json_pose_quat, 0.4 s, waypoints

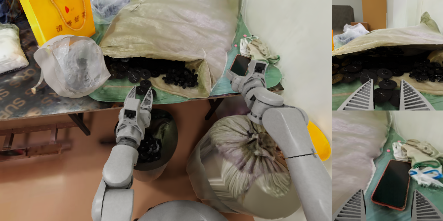R 813 -277 46, 80 -29 -52, -30 -95 7, 90. L 725 158 59, 94 -20 -26, -21 -98 0, 47. Camera 340 158 601, 47 -14 -87, -10 -99 10
{"right": {"position": [0.813, -0.277, 0.046], "rotation": [0.103, 0.864, -0.114, 0.480], "gripper": 0.090}, "left": {"position": [0.725, 0.158, 0.059], "rotation": [0.063, 0.791, -0.082, 0.603], "gripper": 0.047}}

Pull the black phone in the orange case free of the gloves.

{"right": {"position": [0.817, -0.279, 0.041], "rotation": [0.104, 0.863, -0.117, 0.480], "gripper": 0.092}, "left": {"position": [0.733, 0.156, 0.054], "rotation": [0.063, 0.793, -0.082, 0.600], "gripper": 0.029}}
